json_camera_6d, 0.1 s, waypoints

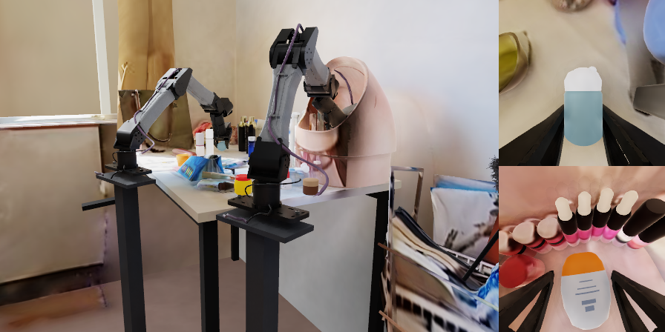R 347 -90 1288, 68 64 36, 29 21 -93, 79. L -126 -93 1832, 10 71 69, 98 5 -19, 43. Camera 305, 0 -98 -20
{"right": {"position": [0.347, -0.090, 1.288], "rotation": [0.671, -0.740, 0.039, 0.290, 0.214, -0.933], "gripper": 0.079}, "left": {"position": [-0.126, -0.093, 1.832], "rotation": [0.172, -0.698, 0.695, 0.980, 0.050, -0.192], "gripper": 0.043}}

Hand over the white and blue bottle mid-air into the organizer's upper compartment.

{"right": {"position": [0.326, -0.098, 1.275], "rotation": [0.666, -0.744, 0.055, 0.278, 0.180, -0.944], "gripper": 0.080}, "left": {"position": [-0.126, -0.123, 1.826], "rotation": [0.168, -0.705, 0.689, 0.981, 0.050, -0.188], "gripper": 0.029}}
